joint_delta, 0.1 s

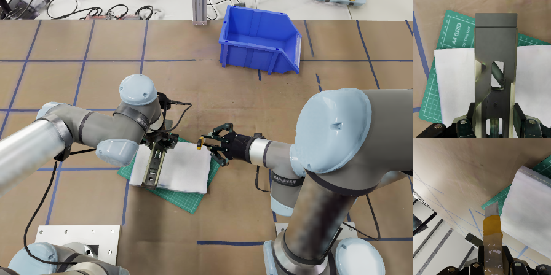R joints 90 -67 155 -221 -37 101, 364 -24 124, 40 80 -45, -83 11 -55, 22. L joints -108 -87 -127 -56 90 -8, 344 123 114, 0 0 -100, -17 -99 0, 43. Camera -8 -13 916, 43 -2 -90, -1 -100 1

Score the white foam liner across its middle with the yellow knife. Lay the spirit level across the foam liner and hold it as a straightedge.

R506530497451514515478 L489498503499500473460
